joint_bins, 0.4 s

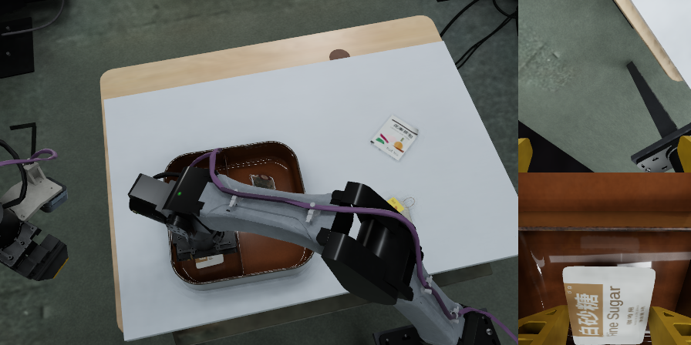R joints 56 129 104 -65 0 58, 242 51 38, 1 1 -100, -4 -100 -1, 48. L joints 0 88 81 -83 0 41, 260 312 170, -1 0 -100, -65 -76 0, 92. Camera -3 8 852, 41 -9 -91, -21 -98 0

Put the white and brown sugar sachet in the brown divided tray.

128 128 130 125 128 127 168 128 128 128 128 128 128 255
